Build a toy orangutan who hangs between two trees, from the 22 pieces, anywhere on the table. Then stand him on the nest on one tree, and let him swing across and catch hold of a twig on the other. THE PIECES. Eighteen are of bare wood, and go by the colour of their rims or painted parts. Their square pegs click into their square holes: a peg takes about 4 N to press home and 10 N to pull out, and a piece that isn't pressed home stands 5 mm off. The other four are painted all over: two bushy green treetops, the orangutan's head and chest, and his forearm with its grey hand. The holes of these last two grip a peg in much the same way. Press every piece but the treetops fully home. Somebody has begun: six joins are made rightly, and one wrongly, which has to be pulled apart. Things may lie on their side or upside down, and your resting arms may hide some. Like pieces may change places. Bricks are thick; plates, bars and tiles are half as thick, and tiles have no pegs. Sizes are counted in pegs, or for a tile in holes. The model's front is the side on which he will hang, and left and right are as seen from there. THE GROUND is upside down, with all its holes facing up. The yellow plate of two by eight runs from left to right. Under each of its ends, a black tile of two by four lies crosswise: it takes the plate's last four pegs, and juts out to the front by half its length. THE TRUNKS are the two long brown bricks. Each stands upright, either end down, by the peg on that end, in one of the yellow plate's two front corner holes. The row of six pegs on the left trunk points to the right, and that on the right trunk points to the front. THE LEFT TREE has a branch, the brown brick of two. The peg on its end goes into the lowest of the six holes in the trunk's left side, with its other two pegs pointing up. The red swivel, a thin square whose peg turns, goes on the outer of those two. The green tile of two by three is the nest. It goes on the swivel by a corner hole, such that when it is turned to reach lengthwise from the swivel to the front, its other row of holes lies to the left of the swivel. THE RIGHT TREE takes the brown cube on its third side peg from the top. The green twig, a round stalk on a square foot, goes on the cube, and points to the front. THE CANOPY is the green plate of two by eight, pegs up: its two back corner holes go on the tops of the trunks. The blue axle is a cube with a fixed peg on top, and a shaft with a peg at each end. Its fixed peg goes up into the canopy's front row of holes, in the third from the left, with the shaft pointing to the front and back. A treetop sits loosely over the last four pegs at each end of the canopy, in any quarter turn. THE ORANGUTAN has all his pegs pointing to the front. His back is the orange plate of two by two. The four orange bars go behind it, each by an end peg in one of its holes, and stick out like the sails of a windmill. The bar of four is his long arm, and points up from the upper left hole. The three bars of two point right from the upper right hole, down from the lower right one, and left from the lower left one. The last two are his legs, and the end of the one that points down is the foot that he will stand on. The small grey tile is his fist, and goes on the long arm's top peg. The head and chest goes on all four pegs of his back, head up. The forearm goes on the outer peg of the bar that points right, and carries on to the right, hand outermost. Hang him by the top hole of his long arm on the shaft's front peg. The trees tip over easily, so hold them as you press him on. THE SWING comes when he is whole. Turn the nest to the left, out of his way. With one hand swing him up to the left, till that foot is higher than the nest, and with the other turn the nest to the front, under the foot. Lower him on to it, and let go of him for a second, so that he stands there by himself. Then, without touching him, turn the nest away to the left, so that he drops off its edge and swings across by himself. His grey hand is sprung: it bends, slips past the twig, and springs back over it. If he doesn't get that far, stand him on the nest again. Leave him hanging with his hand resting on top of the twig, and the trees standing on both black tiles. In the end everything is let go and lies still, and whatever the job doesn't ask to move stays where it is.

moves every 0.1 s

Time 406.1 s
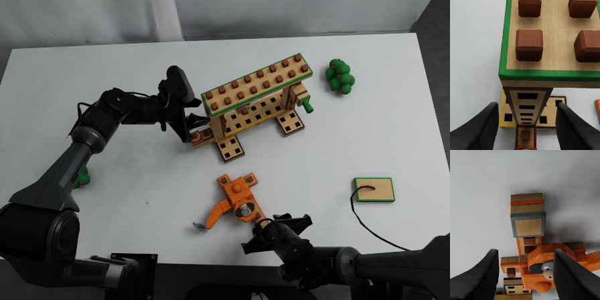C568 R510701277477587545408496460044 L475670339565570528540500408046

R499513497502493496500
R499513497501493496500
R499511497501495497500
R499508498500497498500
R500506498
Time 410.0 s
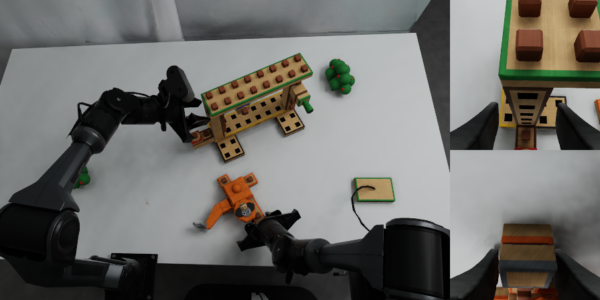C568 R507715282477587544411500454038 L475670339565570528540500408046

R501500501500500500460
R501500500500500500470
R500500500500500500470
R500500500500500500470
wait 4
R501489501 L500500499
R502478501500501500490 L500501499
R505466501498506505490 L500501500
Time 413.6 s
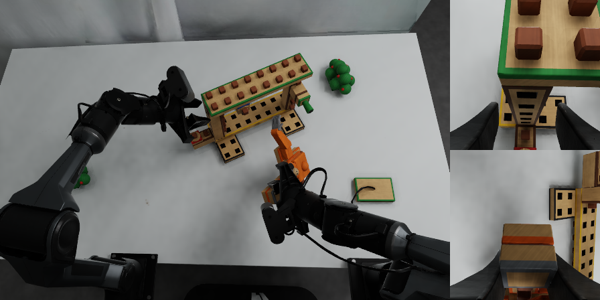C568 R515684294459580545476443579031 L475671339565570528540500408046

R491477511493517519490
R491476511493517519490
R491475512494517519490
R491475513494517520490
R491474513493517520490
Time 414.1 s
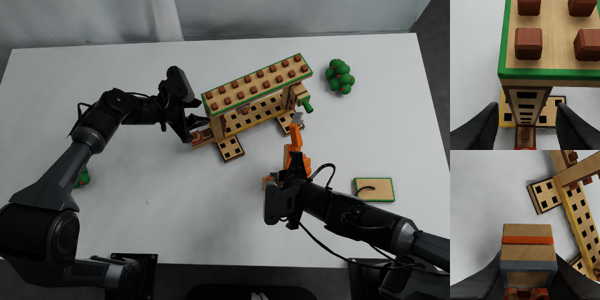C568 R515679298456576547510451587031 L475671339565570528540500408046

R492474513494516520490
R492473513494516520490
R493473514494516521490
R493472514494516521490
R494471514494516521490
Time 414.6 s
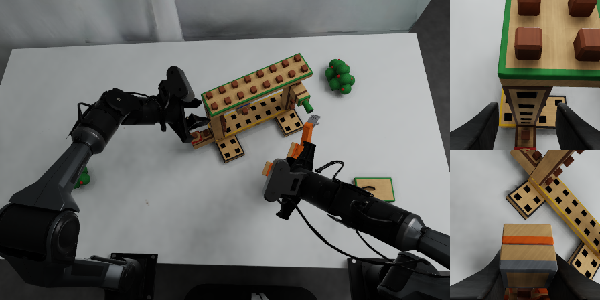C568 R515674303453572551541467585031 L475671339565570528540500408046

R492472516494516521490
R491473519494516520490
R486477523494515519490
R483482526493515517490
R482487527493513514490
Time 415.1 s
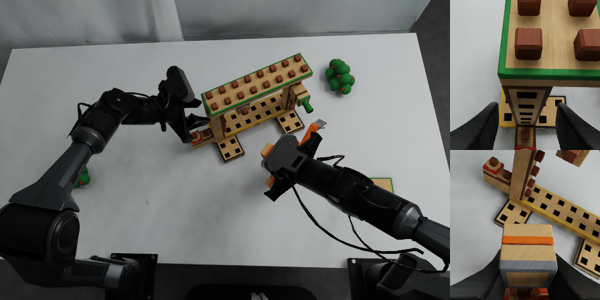C568 R513670311451568554566488574031 L475671339565570528540500408046

R482489526494512513490
R483490525495510512490
R484491524495510512490
R484491525497509511490
R485490525498508510490
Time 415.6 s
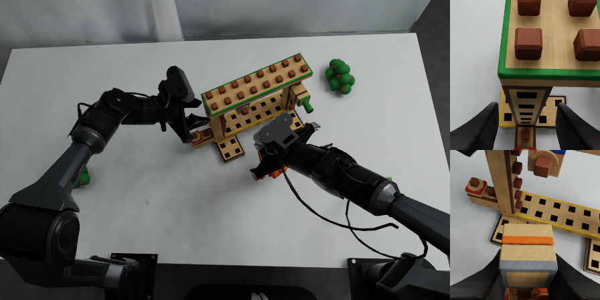C568 R509671320453569555578503563031 L475671339565570528540500408046

R486489521500506509490
R487488518501503507490
R488488516502502506490
R489488515502501505490
R490488513503500504490
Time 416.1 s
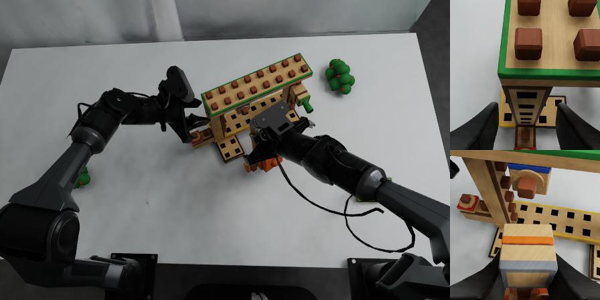C568 R506671326453569555581509558031 L475671339565570528540500408046

R490488512503499504490
R490488512503500504490
R490489512503500504490
R492489510504500503490
R493488508504499503490
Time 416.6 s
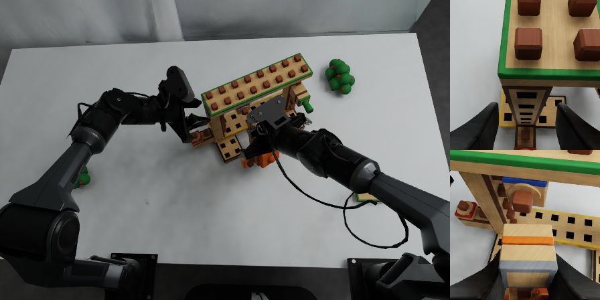C568 R505672328453569555582510557031 L475671339565570528540500408046

R494488506504499503490
R494487505504499503490
R494487504504499503490
R494487504504499503490
R495489504504499503490
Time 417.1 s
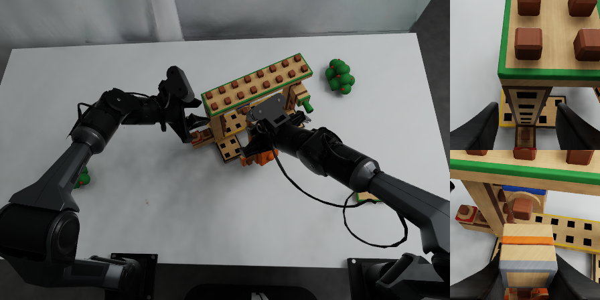C568 R504670329452568556581510557031 L475671339565570528540500408046

R496492502503499502490
R498495501
R499497500
R499498499
hold
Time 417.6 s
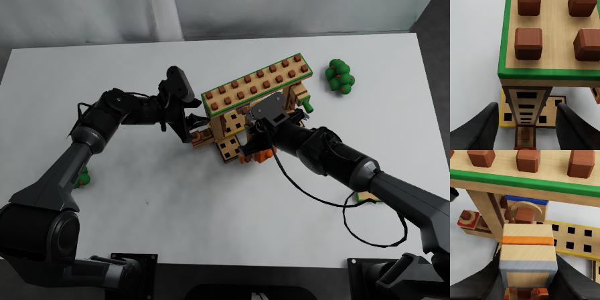C568 R504669330451566557581510558031 L475671339565570528540500408046

hold
L505507503
L510512506
L512515507
L510514504
L509514503
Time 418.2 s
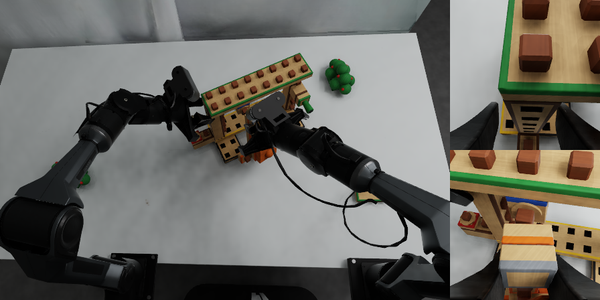C568 R504669330451566557581510558031 L477673341565570529541501409046

L509513503
L509513503
L508513503
L508512503
L508512503
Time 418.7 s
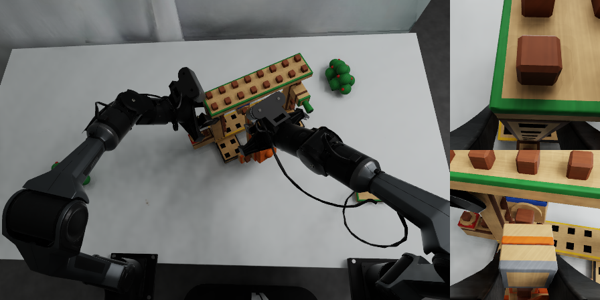C568 R504669330451566557581510558031 L480676342565570529541500409046

L508511503
L506509502
L504506501
L503505500
L502505500
L502505500
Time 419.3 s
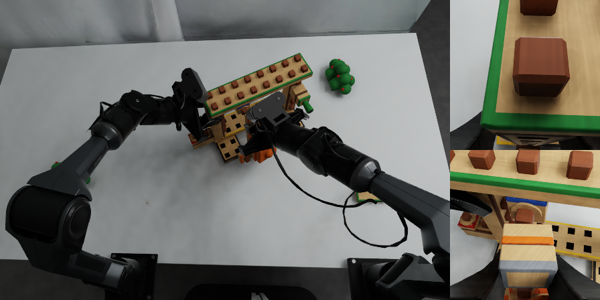C568 R504669330451566557581510558031 L481677343565570529541500409046

L502505500
L502504500
L501502500
hold
hold
hold
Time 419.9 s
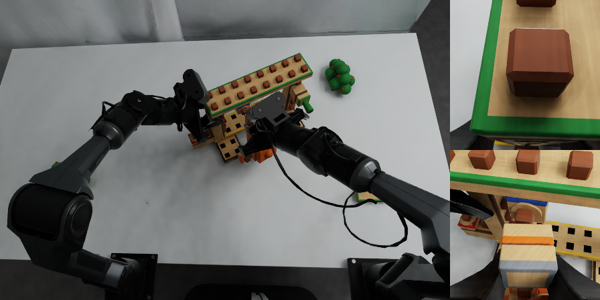C568 R504669330451566557581510558031 L481679343565571528540500408046

L500499501500500500460
L500499501500500500460
L500499501500500500470
L500499501500500500470
L500499501501500500470
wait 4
R498499504
R497497507
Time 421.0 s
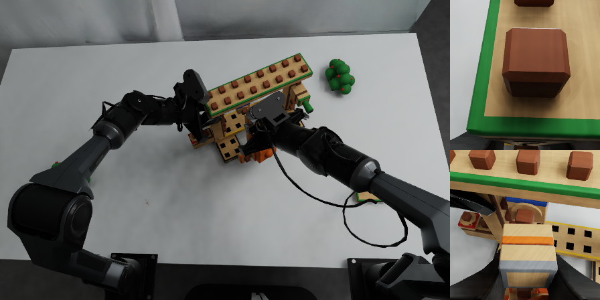C568 R503668330451566557581510558031 L481679343565571528540500408031

R495495509
R495495509
R496502505
R496508502
R495511501
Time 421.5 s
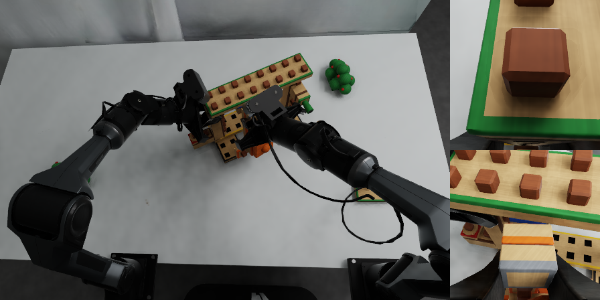C568 R502666332450565558581510558031 L481679343565570528540500408031

R493513500499499500490
R492513500
R491512499
R491509499503502501490
R492507500506505502490
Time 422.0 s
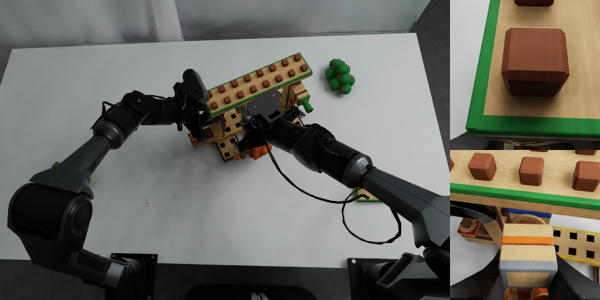C568 R501669332452565559582510556031 L481679343565570529540500409031

R495507500506506501490
R494505500507506501490
R496504500508508502490
R497502500509509502490
R498500501510510502490
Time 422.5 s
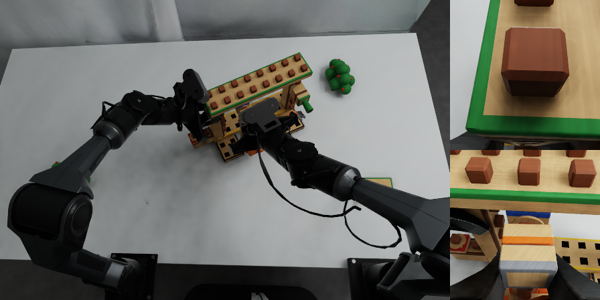C568 R501670333458556571588507547031 L481679343565570529540500409031

R498498502509509501490
R497497503508508500490
R497497501506505499490
R497497501504502498490
R497498500503501498490
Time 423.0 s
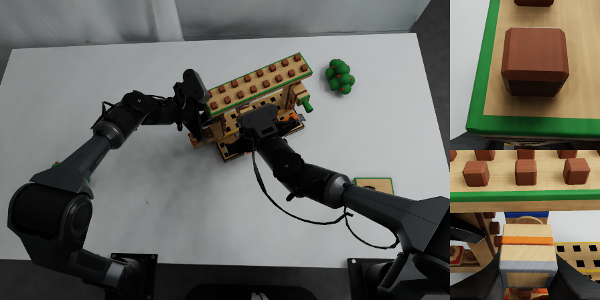C568 R500670334463552577591507540031 L481679343565570529540500408031

R498497500503500498490
R498497500503500498490
R497498500503500498490
R498498500503500498490
R498498500
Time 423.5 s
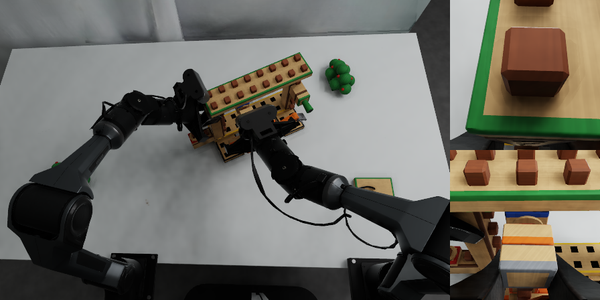C568 R500670334464551578592504539031 L481679343565570529540500408031

R498498500
R498498500
R498498500
R498498500
R498498500
R499499504
R499500507500500500490
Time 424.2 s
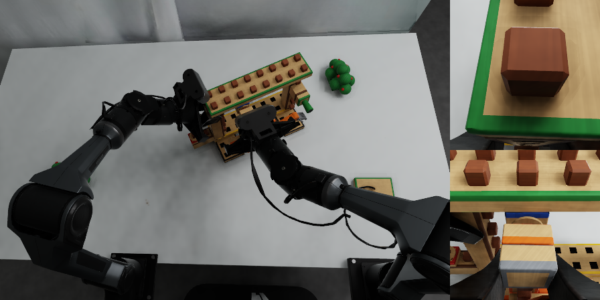C568 R500670334465551579592503539031 L481679343565570529540500408031

R501496510501501500490 L507502486497507500490
R503493512503501499490 L514505472495514501490
R503494510 L513504474495512501490
R504491512504502499490 L517506461493518501490
R506488515505502499490 L523508447490524500490
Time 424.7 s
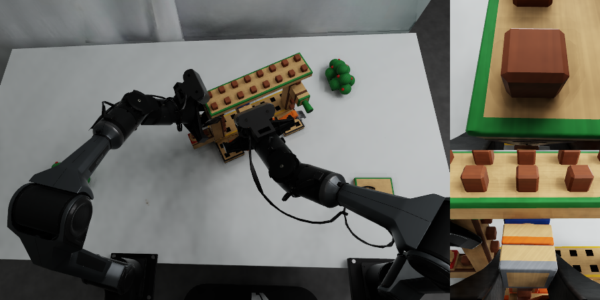C568 R500670335465550579592503539031 L481679343565571528539500408031

R506488514505502499490 L522507449491524500490
R506488514505502499490 L522507451491523500490
R506488513505502499490 L522507451491523500490
R506488513505502499490 L522507451491522500490
R505490511504502500490 L519506460493518500490
R504492509503502500490 L516505468494515500490
R504493508502501500490 L513504476495511500490
R504495507 L511503481496508500490
R504495507 L510503483497508500490
R504496505501501500490 L508503487497506500490
R504497504 L506502491498504500490
R504497503500501500490 L505502493499503500490
R504498503 L504501495499502500490
R503499502 L503501498499501500490
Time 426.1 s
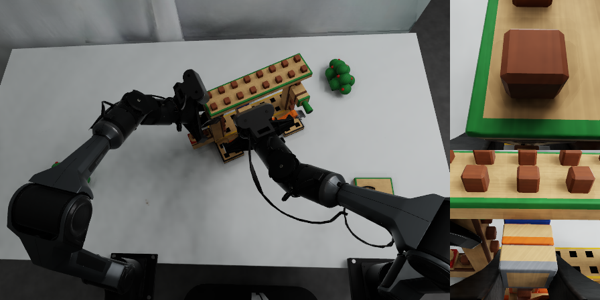C568 R500670335465550579592502540031 L481679343565571528539500408031

R503499501499501501490 L502500500500499500490
R503499500 L500500503500498500490
R503500500 L500500502
R503500500
R503500500
R503500500
R503500500
R503500500
R503499500
R503500500
R503500500
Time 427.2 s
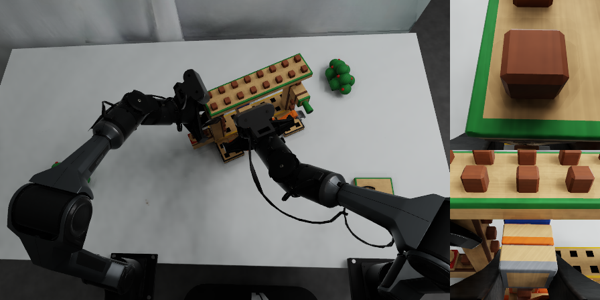C568 R500670335465551579592503539031 L481679343565571528539500408031

R502500500
R502500500
R502500500
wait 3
R500500500496500506490
R499499500492500511490
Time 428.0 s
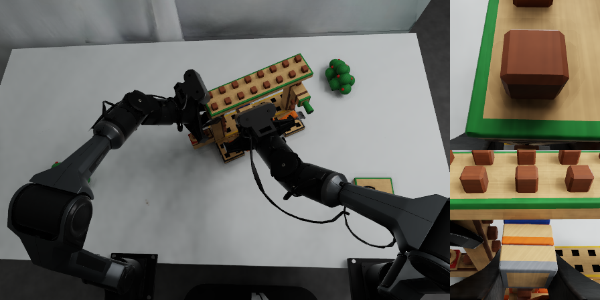C568 R500670335463551577592507539031 L481679343565571528539500408031

R499498501490499514490
R499498501493499510490
R500499502497500506490
R501499502
R501499502
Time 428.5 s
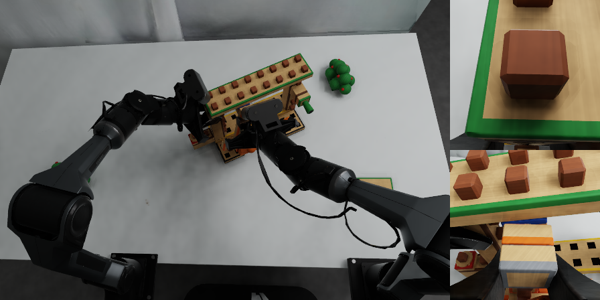C568 R499670334457553573590520539031 L481679343565571528539500408031

R501499503
R501499502
R501499502
R501499502
R501499502
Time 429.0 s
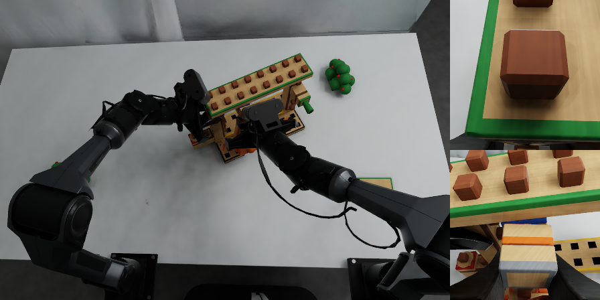C568 R499670334456553573590521539031 L481679343565571528539500408031

R501499502
R501499502
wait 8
R499499501501500499530 L500500500500500500522
R499499501501500499530 L500500500500500500522
R500500501501500499524 L500500500500500500518
R502509499498500498505 L500502498
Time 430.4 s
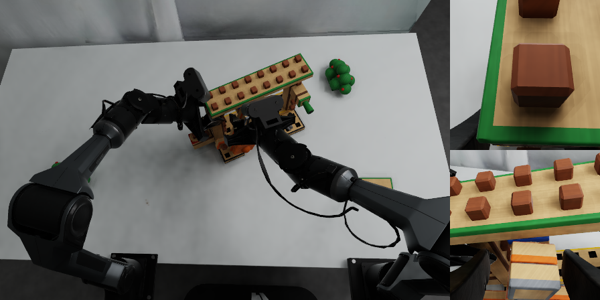C568 R499666335456550575590521539059 L482678343565571528539501408051

R502512498498500498500 L500503498
R502512498 L500503498
R502511498 L499503498
R506505491 L491500495
R511497484 L483497492
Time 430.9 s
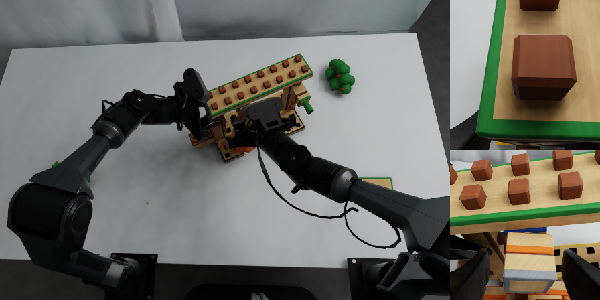C568 R500668334456551574590518540059 L480678343565571528540500408051

R523493480497500499500 L472492489499497499500
R532492479495501499500 L464488487500494498500
R532496482493501500500 L467488487500494498500
R533504493493501501500 L475493495500490498500
R534510504494500502500 L482496502499487497500
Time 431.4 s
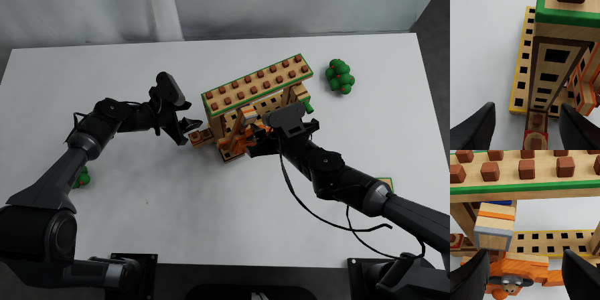C568 R512666329459555572590513542059 L468676341563570535549499413052

R528510506495500503500 L487498505499487497500
R528506509498499504540 L487499507500486497500
R531501511500500505540 L485499508500485497500
R531499513501501506525 L486499507500485497500
R532495513505502505506 L485499507500485496500
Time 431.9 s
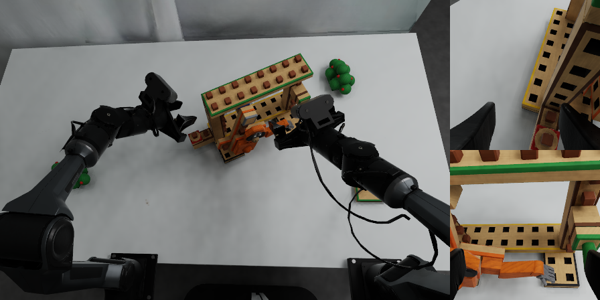C568 R527669334459556572590510543099 L463676344557568545565496424052

R533491514508503506500 L484499506500485496500
R536487516510504507500 L483500506500484497500
R525487513508505507500 L487499504500488498500
R526484512509506506500 L487499504500488498540
R530481512511507506500 L485499503500487497540
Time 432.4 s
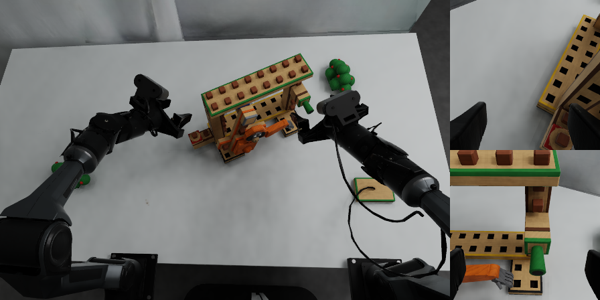C568 R540667339461549578591505542099 L457678346550567555578493437076

R537479514513508506500 L482500504500485497533
R527482511510507506500 L486499503500489498515
R528482513510507505500 L485499502500489498505
R533482515511509504500 L483499501500487497500
R540482518513511503500 L479501501500485497500
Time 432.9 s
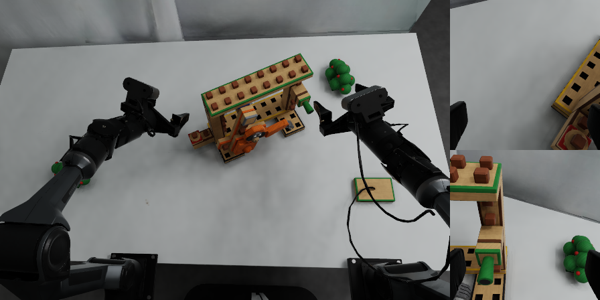C568 R553663344468538587593497536099 L451679347542566562587490452099

R528486513510509504500 L485500501500489498500
R521498520505507504500 L484500501500489498500
R517509528501507504500 L482500500500487498500
R519514536499507504500 L478501499500485497500
R515504529501506505500 L484500499501489498500
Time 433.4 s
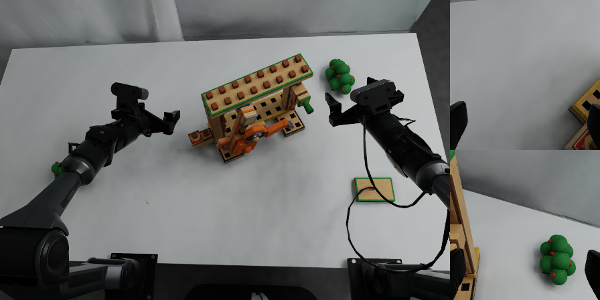C568 R561669351474539588595494531099 L444680348532566568594487468099

R513505529502506506500 L483500498501489498500
R512510530501506505500 L481500497500488499500
R513516535500506505500 L478501496500486499500
R512509527501506505500 L483500497500489499500
R513510526501506505500 L482501496501489500500
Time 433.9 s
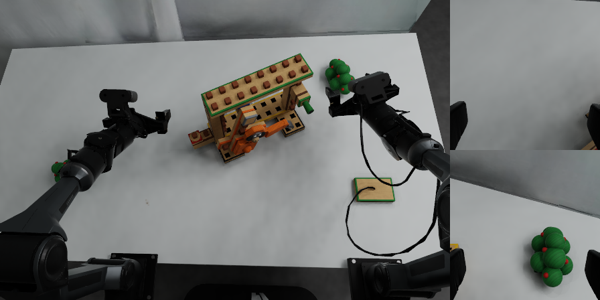C568 R564678360476543587595495529099 L438682347522566572598485484099

R513514528501506505500 L480501495501487499500
R515520531500507505500 L477502494500485498500
R513512524501506505500 L482501495500489499500
R514513523501506505500 L482501494500489499500
R514516525501507505500 L480501492501488499500
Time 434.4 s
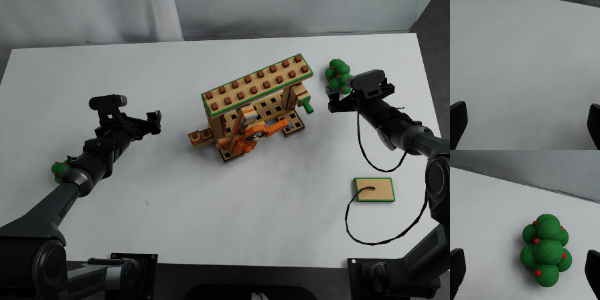C568 R568690368477548585596496528099 L430683345511566574599483501099

R515523528500507504500 L476502491500486499500
R513514521501506504500 L482501493501489500500
R513514523502506504500 L481501492501489500500
R512517527502507504500 L480502490501487499500
R511522531502507504500 L477503488500485499500
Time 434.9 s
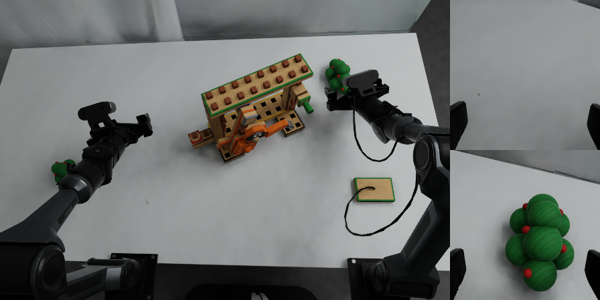C568 R570703375479552583596496527099 L422685342498567574597482518099

R510513524502507504500 L482501491500489500500
R508501516503506505500 L477502487500487500500
R507492511504506505500 L471504482500483500500
R507489509504506505500 L465506476500478500500
R507489509504506505500 L463506473500476500500
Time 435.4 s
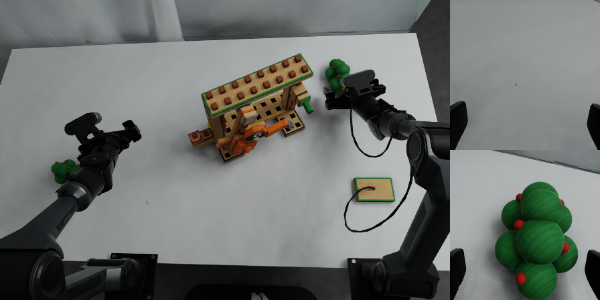C568 R571707378480553582597497526099 L412688336481568571590482541099

R507490509504505505500 L474503481501483500500
R506491507504505504500 L475502479501484501500
R505494504502504503500 L473503475501482501500
R503497502501502502500 L478502479500486501500
L476503476500484501500
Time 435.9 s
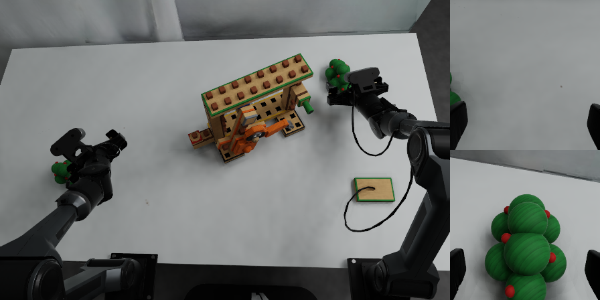C568 R573705380482550585598499521099 L401690327465568564577482561099

L475503472500483501500
L479502476500486502500
L477504475499483502500
L474506473498481503500
L472513475495479503500
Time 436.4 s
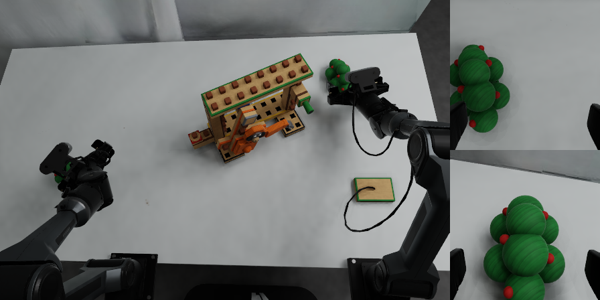C568 R573705380482550585598500521099 L392692317449568553561485578099

L473519481492480504500
L481516489493485503500
L485512497495489502500
L487510500497492502500
L487510501497494502500
